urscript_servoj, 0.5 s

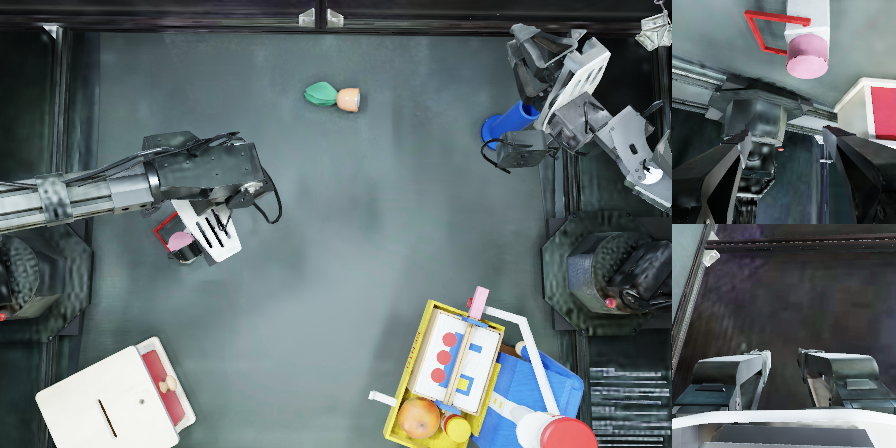R joints -42 -35 55 69 -15 -155, 281 -241 262, 80 53 -26, 21 15 97, 22. L joints 17 14 10 -4 105 -17, 59 222 133, -24 61 -76, -86 -50 -12, 58. Camera -7 3 835, 11 -4 -99, -1 -100 4
servoj([-0.7395, -0.6042, 0.9661, 1.2099, -0.2640, -2.7051]) # right
rq_move(170) # right
servoj([0.2977, 0.2500, 0.1761, -0.0725, 1.8320, -0.2889]) # left
rq_move(29) # left

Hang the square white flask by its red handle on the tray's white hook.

rq_move(169) # right
servoj([0.6118, 0.1027, 0.3443, -0.2775, 1.6993, -0.5765]) # left
rq_move(26) # left
